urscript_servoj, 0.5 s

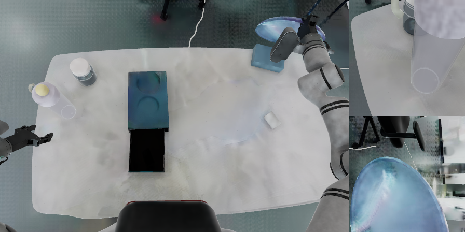R joints 48 71 -122 -46 -151 -24 145, 666 -486 276, 88 -28 -38, 37 -12 92, 7. L joints -3 -103 44 90 127 97 -126, 322 410 90, 50 -24 -83, -41 -91 2, 64. Camera 150 0 853, 29 -7 -95, -1 -100 7
servoj([0.8354, 1.2387, -2.1228, -0.8044, -2.6305, -0.4201, 2.5357]) # right
rq_move(229) # right
servoj([-0.0533, -1.7975, 0.7640, 1.5710, 2.2187, 1.6952, -2.1972]) # left
rq_move(0) # left

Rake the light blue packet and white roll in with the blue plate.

servoj([0.8305, 1.2726, -2.1330, -0.7315, -2.6354, -0.3028, 2.5133]) # right
rq_move(255) # right
